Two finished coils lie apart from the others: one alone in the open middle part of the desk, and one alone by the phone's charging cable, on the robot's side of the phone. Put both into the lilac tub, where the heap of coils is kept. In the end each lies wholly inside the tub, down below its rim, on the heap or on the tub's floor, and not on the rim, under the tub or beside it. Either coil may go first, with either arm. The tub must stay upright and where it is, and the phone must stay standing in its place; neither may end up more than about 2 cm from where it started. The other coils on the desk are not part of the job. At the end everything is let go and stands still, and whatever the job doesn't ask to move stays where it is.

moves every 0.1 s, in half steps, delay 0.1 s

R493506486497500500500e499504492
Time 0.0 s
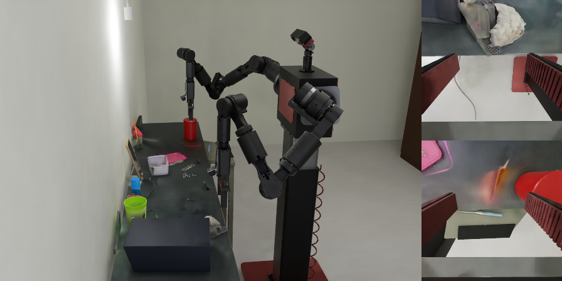C521 R474679803499600501490499599088e512646841 L515689578498600498491502600086e555662557

R476520448493500502500e495514466
R457542394487500502500e492530430
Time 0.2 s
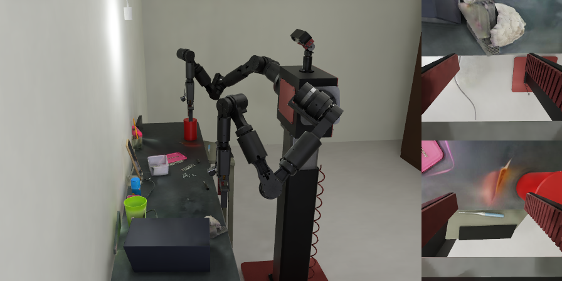C521 R473680800499600500490500600087e512647839 L515689578498600498491502600086e555662557

R441556338483496504500e491536394
R438560290481492507500e491536363
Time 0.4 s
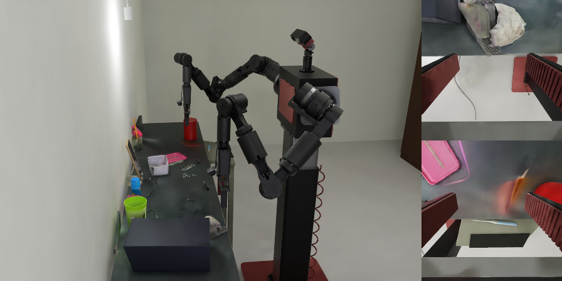C521 R468686788497600494490505599087e511650831 L515689578498600498491502600086e555662557

R447556253484484513500e498528340
R460544228491478519500e507512324
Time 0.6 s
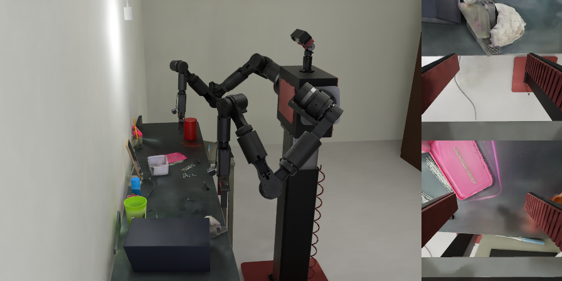C521 R461692765494599488487511598087e510653817 L515689578498600498491502600086e555662557

R481524216495470527500e517494319
R501498221500464534500e528480326
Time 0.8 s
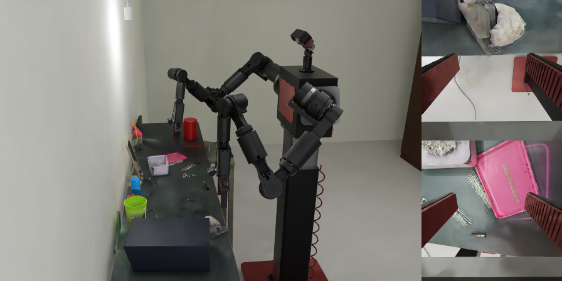C521 R457697737487598484478513597087e511654799 L515689578498600498491502600086e555662557

R517476242501464538500e535468343
R526458277501466538500e537464371
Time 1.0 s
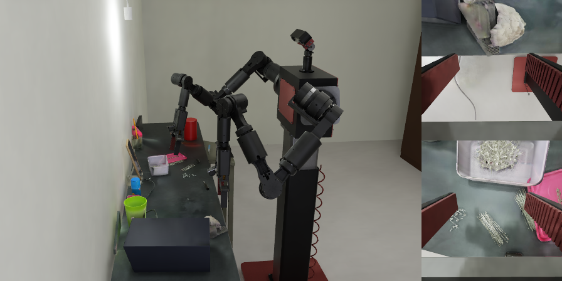C521 R457696709477596482465509593087e515653782 L515689578498600498491502600086e555662557

R530456330501472533500e534468405
R521468399501482520500e521480445
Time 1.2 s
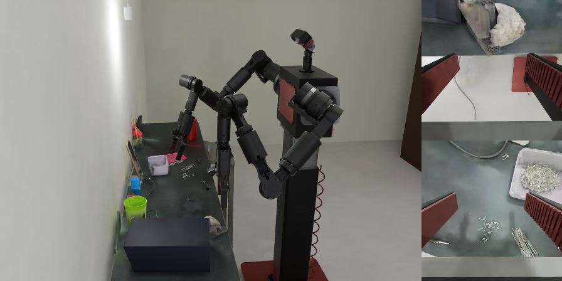C521 R460692688467592479454504589087e518649770 L515689578498600498491502600086e555662557

R509486463501492508500e508490478
R500496497
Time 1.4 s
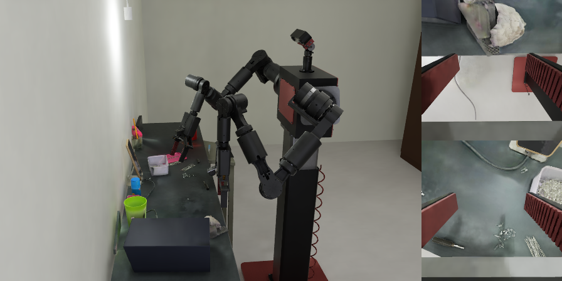C521 R462690679463590477449501586087e521648765 L515689578498600498491502600086e555662557

R496498505
R495498506
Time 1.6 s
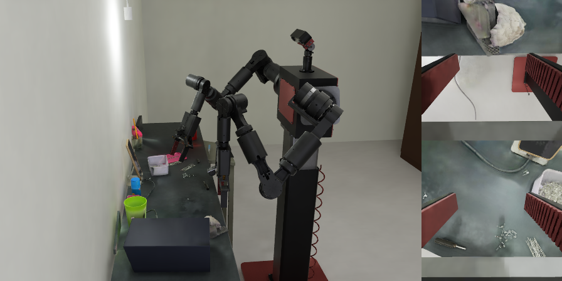C521 R462689678463590476449501586087e521647764 L515689578498600498491502600086e555662557

R498498506
R498500506
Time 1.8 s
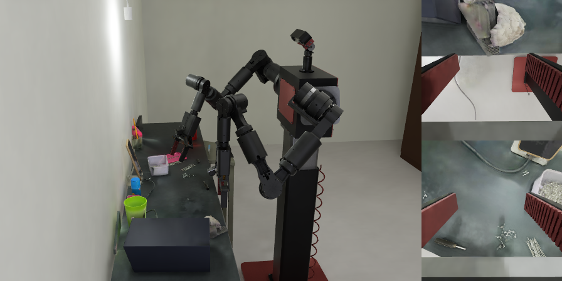C521 R462689678462590476449501586087e521647764 L515689578498600498491502600086e555662557

R497500503
hold
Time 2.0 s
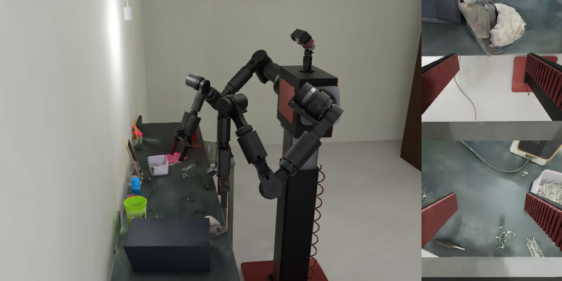C521 R462689678462590477449501586087e521647765 L515689578498600498491502600086e555662557

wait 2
R502504489500496500500e500496494
R508512457501486498500e503486481
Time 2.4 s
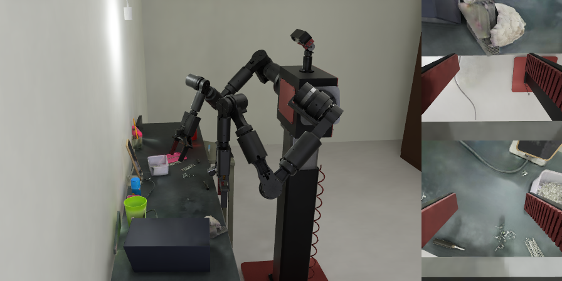C521 R462689679462590477448500586087e521647764 L515689578498600498491502600086e555662557

R520526419501474498500e508476467
R534534387500466497500e512466455
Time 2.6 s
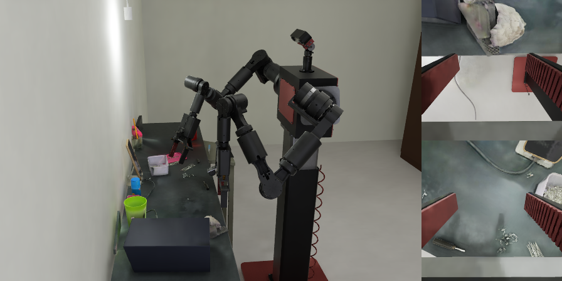C521 R462691673464590475443500582087e521646763 L515689578498600498491502600086e555662557

R546542373500460497500e517460446
R553544374498460499500e520456446
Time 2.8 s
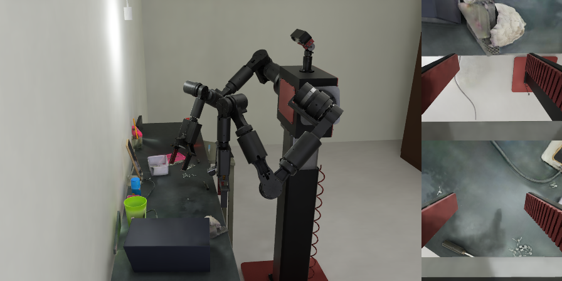C521 R466695661469590471432500573087e522642758 L515689578498600498491502600086e555662557

R556546387498464499500e523458449
R549542407500468500500e524460454
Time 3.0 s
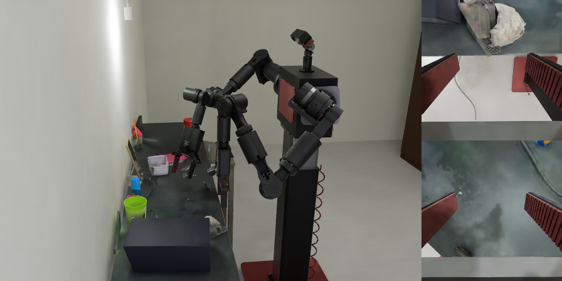C521 R471700649473590466422500562087e524638753 L515689578498600498491502600086e555662557

R540534432499478502500e519468466
R526520461499488502500e511482481
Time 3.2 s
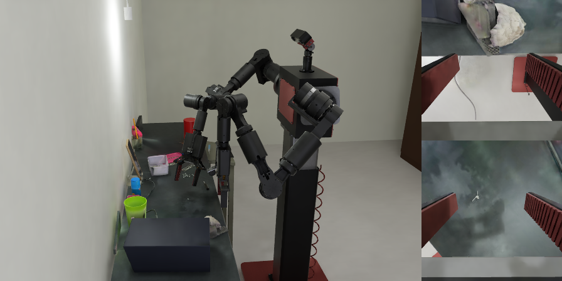C521 R476704640477590463416500554087e526634748 L515689578498600498491502600086e555662557

R510508485e505492491
R501502496
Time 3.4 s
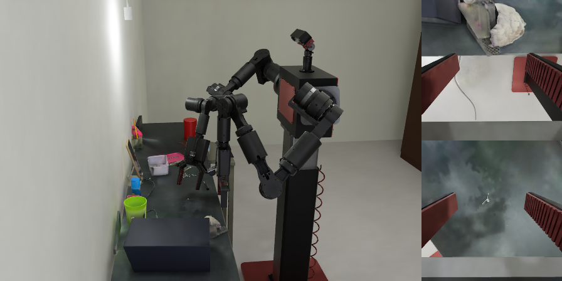C521 R479706637478590462414500550087e527633747 L515689578498600498491502600086e555662557

hold
hold
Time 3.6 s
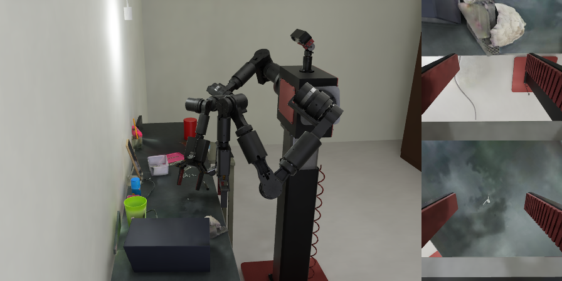C521 R479706637478590462414500550087e528633747 L515689578498600498491502600086e555662557

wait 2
R500506497500500500460
R501512496500500500460
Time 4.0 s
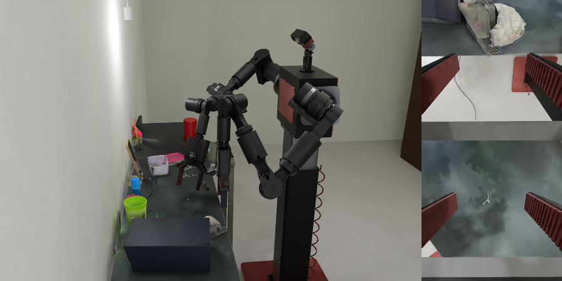C521 R478706637478590462414500550083e528633746 L515689578498600498491502600086e555662557

R502516494500500500460
R501516493500500500468
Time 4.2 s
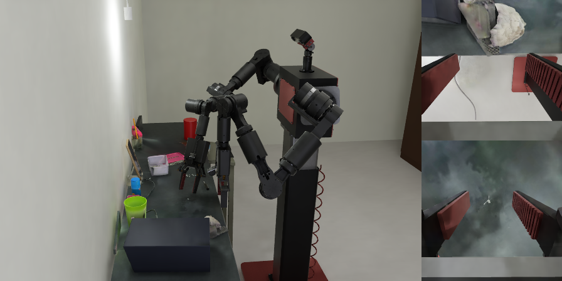C521 R479708636478590462413500550050e528632746 L515689578498600498491502600086e555662557

R501518496500500500488e496486499
R501516496e493484499
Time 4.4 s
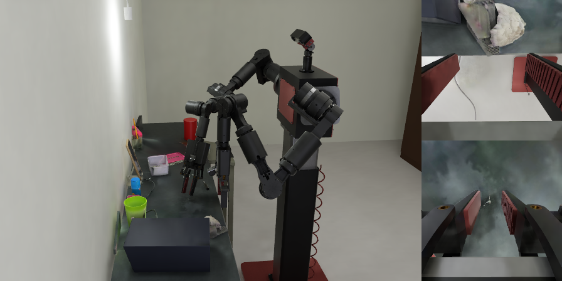C521 R479709635478590462413500550029e528632746 L515689578498600498491502600086e555662557

R501516496
R498516496
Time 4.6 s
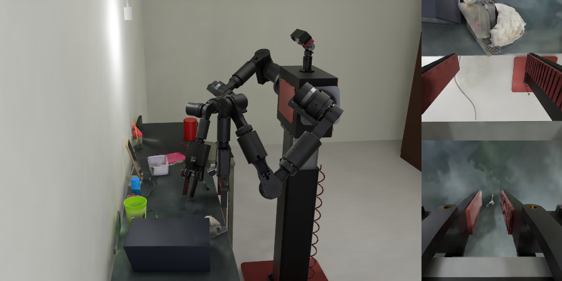C521 R479711635478590462413500550027e528631746 L515689578498600498491502600086e555662557

R500516497
R501514498
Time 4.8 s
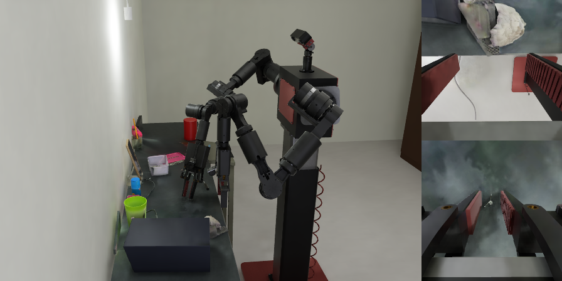C521 R479713635478590462413500550027e528630745 L515689578498600498491502600086e555662557

R500510500
R500508500
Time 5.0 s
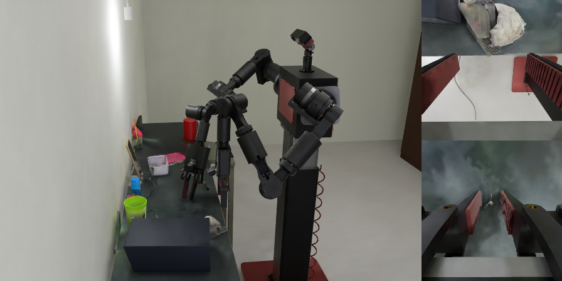C521 R479714634478590462413500550027e528630745 L515689578498600498491502600086e555662557

R500508500e496488499
R500508500e494488500
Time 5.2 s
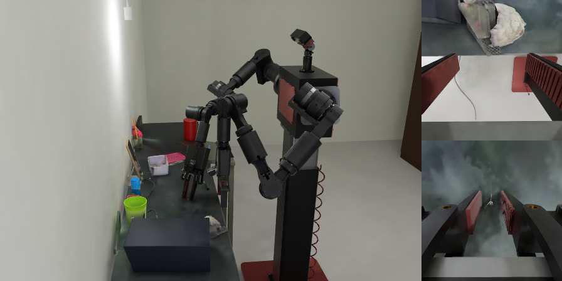C521 R479715634478590462413500550027e528630745 L515689578498600498491502600086e555662557

R499504502500500500472
R500502500500500500472
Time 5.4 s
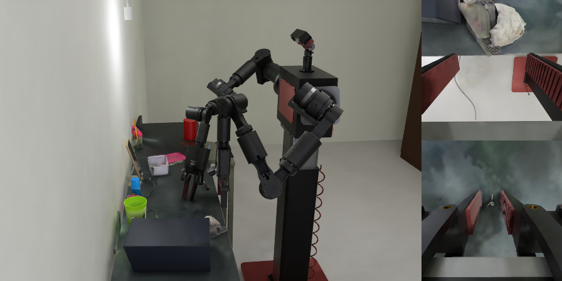C521 R479715634478590461413500550023e528629745 L515689578498600498491502600086e555662557

R500500500500500500483
hold
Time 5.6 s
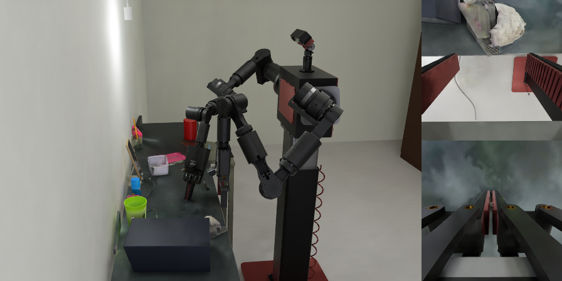C521 R479715634478590461413500550003e528629745 L515689578498600498491502600086e555662557

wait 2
R500490500
R499480502
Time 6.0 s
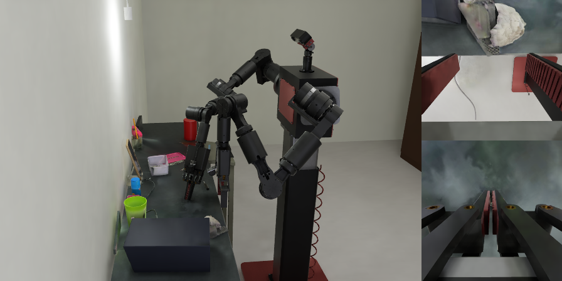C521 R479715634478590461413500550003e528629745 L515689578498600498491502600086e555662557

R499476502
R497476503
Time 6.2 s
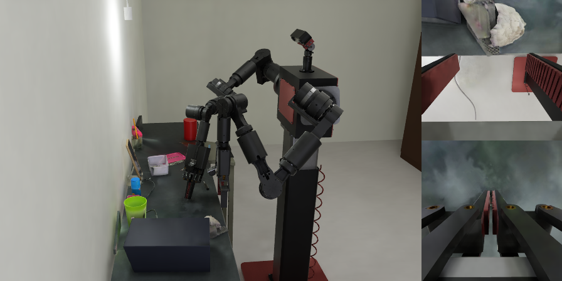C521 R479713634478590462413500550003e527629745 L515689578498600498491502600086e555662557

R497476503
R496474505
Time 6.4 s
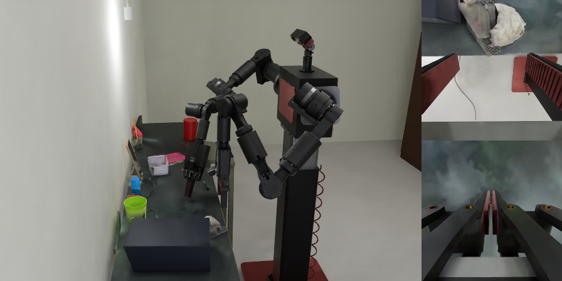C521 R479711634478590462413500550003e526628746 L515689578498600498491502600086e555662557

R497484503
R499494502e494488500
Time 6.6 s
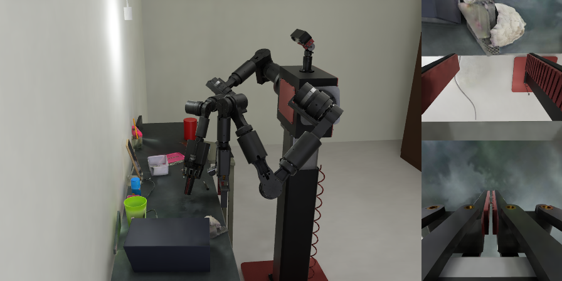C521 R479708635478590461413500550003e526628746 L515689578498600498491502600086e555662557

Re496490499
hold
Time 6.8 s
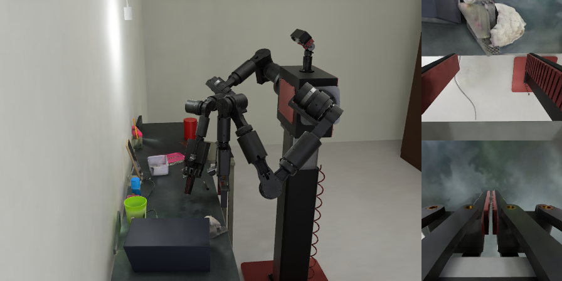C521 R479708635478590461413500550003e525628747 L515689578498600498491502600086e555662557

hold
hold
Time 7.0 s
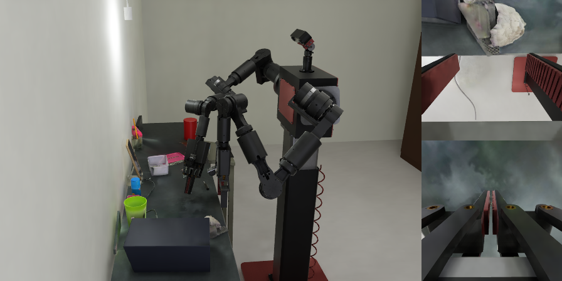C521 R479708635478590462413500550003e525627747 L515689578498600498491502600086e555662557

R484500518503502500497e493496505
R444496565507508495497e469498526
R396488630513514491497e443500557
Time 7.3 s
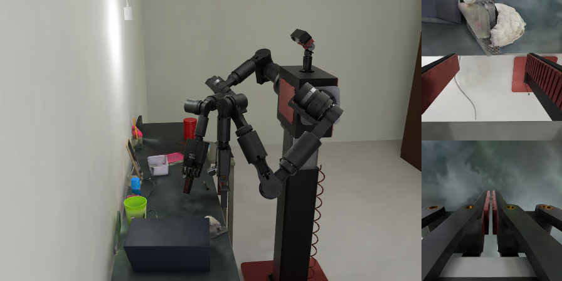C521 R476708638478590463414500551003e523627748 L515689578498600498491502600086e555662557

R360478686516518487497e423500586
R355468723516522487497e416498610
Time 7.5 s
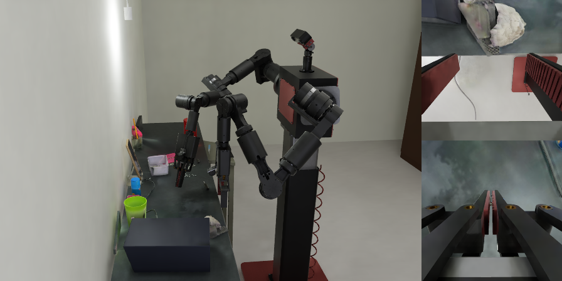C521 R465706653480593469416500555003e517627754 L515689578498600498491502600086e555662557

R368458735516522487497e421496619
R393454725515518489497e436490611
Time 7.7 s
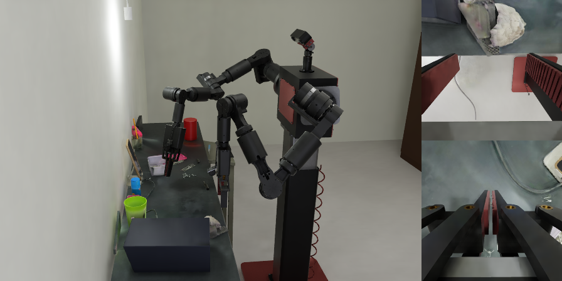C521 R451703676482595476421501561003e509626765 L515689578498600498491502600086e555662557

R424456683512514492497e454490593
R456470618507508495497e475492560
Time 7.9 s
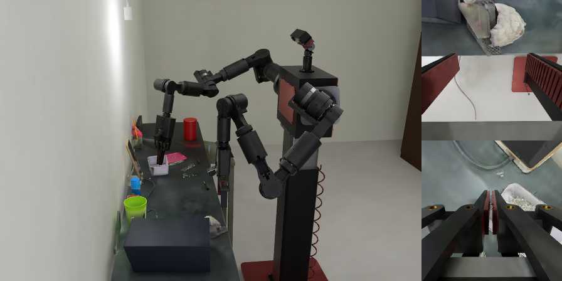C521 R441698697485597482424500565003e503626776 L515689578498600498491502600086e555662557

R482486548e489496528
R496498510
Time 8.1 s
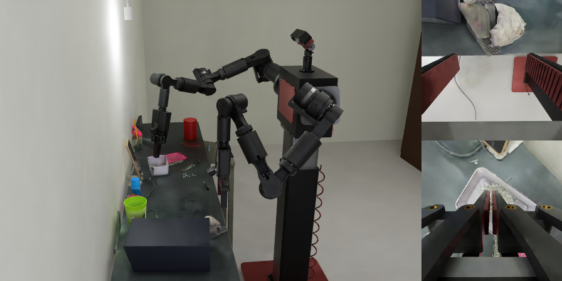C521 R437695707485598484426500567003e501625781 L515689578498600498491502600086e555662557

hold
hold
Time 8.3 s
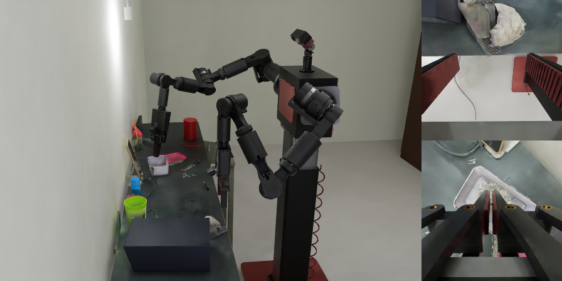C521 R437695708486598484426500567003e500625782 L515689578498600498491502600086e555662557

hold
R501508498
R501518498
R503522500
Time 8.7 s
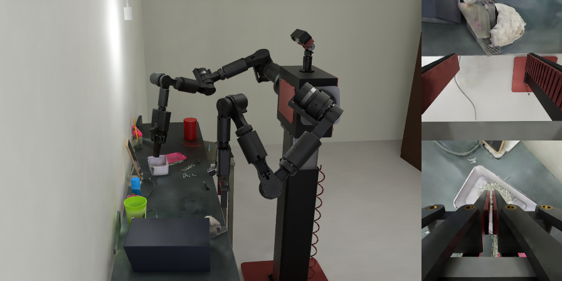C521 R437696707486598484426500567003e500625782 L515689578498600498491502600086e555662557

R504524498
R504524498
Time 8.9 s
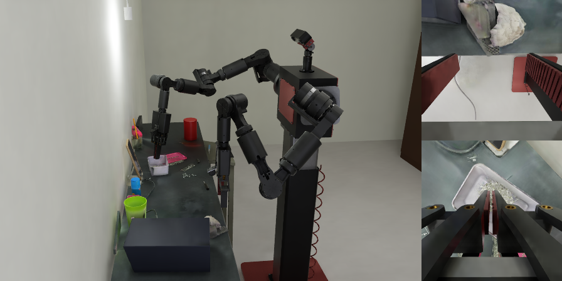C521 R437698707486598484426500567003e501626782 L515689578498600498491502600086e555662557

R503524497
R501524498
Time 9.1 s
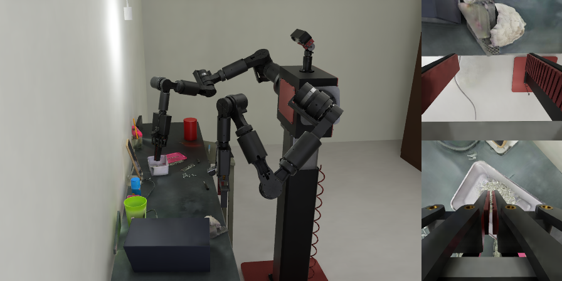C521 R438701707486598484426500567003e501628782 L515689578498600498491502600086e555662557

R501524498
R501524498
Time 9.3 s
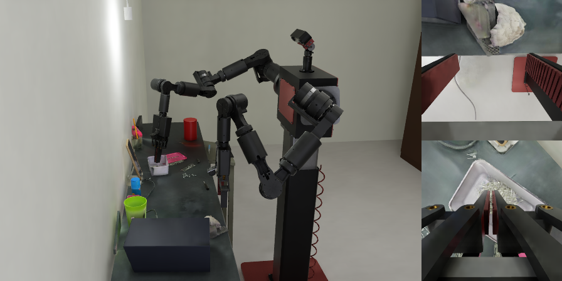C521 R438703707486598484426500567003e502629782 L515689578498600498491502600086e555662557

R501522498
R502522501
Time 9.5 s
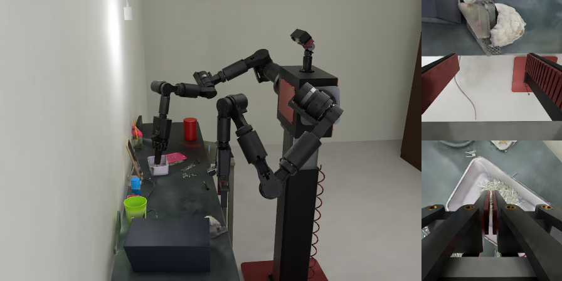C521 R438705706486598484426500567003e502630782 L515689578498600498491502600086e555662557

R502524501
R500520500
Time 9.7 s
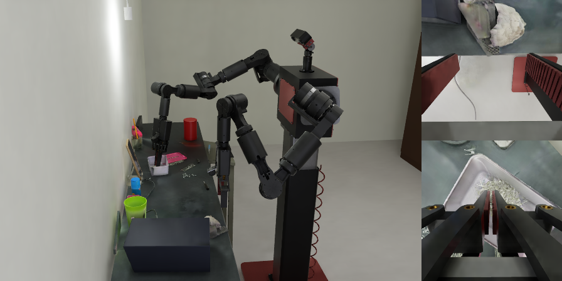C521 R438707706486598484426500567003e502631782 L515689578498600498491502600086e555662557

R501514498
R500506500500500500517
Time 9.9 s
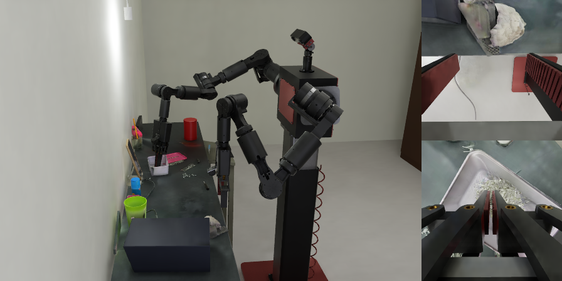C521 R438709706486598484426500567003e503631782 L515689578498600498491502600086e555662557

R500502500500500500517
R500500500500500500515
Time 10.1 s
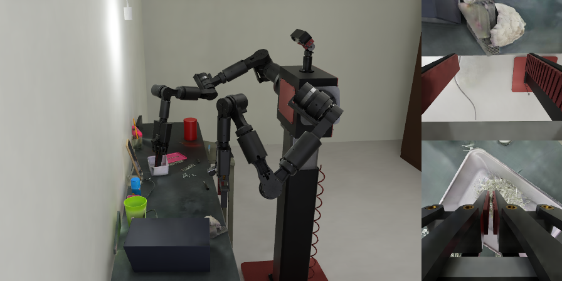C521 R438710706486598484426500567010e503631782 L515689578498600498491502600086e555662557

R500500500500500500505
hold
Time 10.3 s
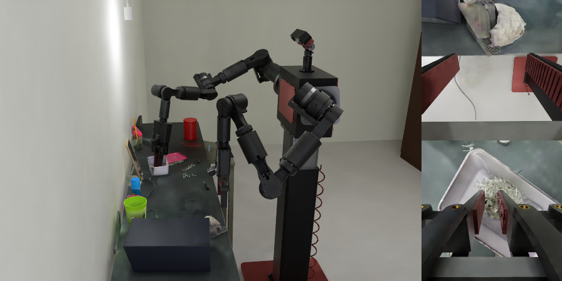C521 R438710706486598484426500567018e503631782 L515689578498600498491502600086e555662557

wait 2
R500490500
R500478500
R500474500
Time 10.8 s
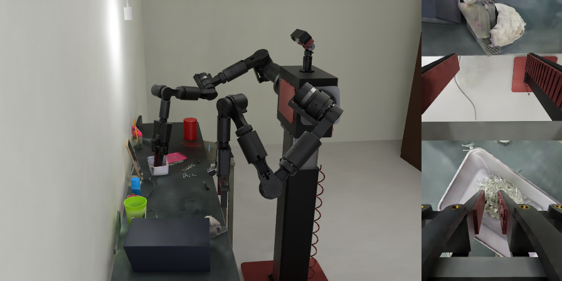C521 R438709707486598484426500567018e503631782 L515689578498600498491502600086e555662557

R498472499
R500472500
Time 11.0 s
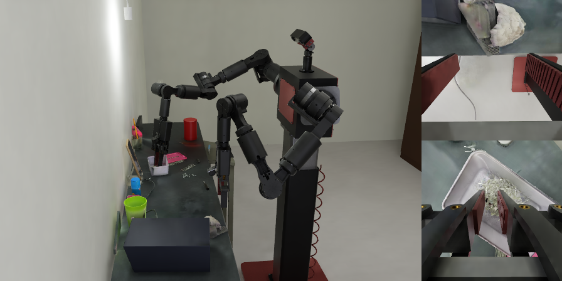C521 R438707707486598484426500567018e502630782 L515689578498600498491502600086e555662557

R498472499
R500474500
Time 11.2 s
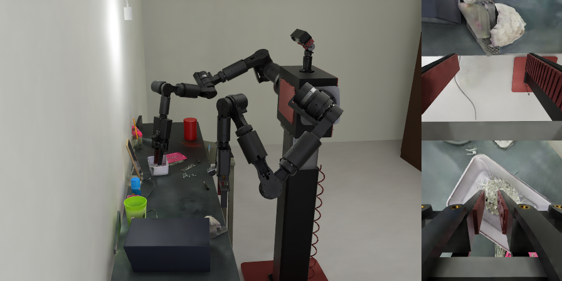C521 R438704707486598484426500567018e502629782 L515689578498600498491502600086e555662557

R500474500
R500484500
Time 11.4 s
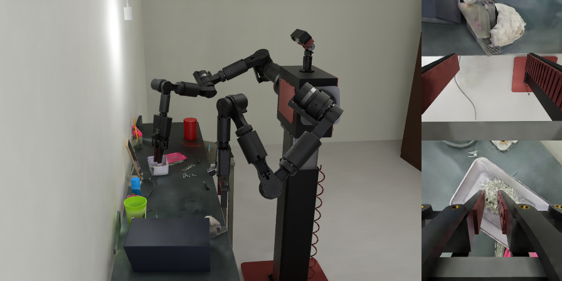C521 R438702707486598484426500567018e501628782 L515689578498600498491502600086e555662557

R498492499
hold
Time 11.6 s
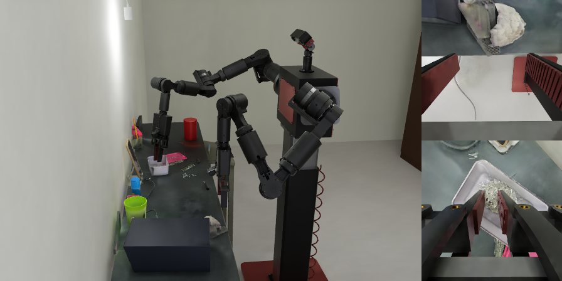C521 R438701707486598484426500567019e501628782 L515689578498600498491502600086e555662557

hold
hold
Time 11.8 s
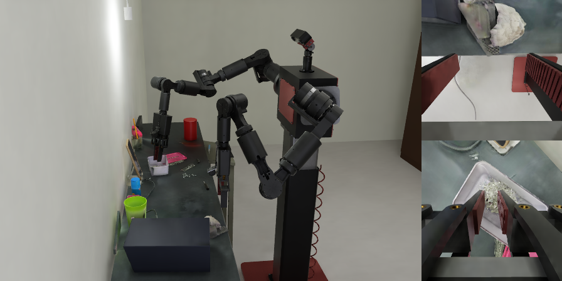C521 R438700706486598484426500567019e501627781 L515689578498600498491502600086e555662557

hold
R491500474496492502500e502494489
R471500417485476508500e507482464
R458496377478468516500e512476450
